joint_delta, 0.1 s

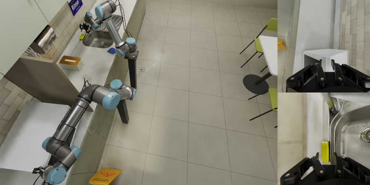R joints 59 -59 103 -162 -73 -118, 714 -497 82, 53 1 -85, -85 -1 -53, 58. L joints 165 -53 62 -119 -131 152, 248 1071 290, 70 8 -71, 70 7 71, 40. Camera -353 928 1293, 10 -47 -87, -98 -21 0

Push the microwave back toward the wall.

R500500500500500500499 L497503502495501497499
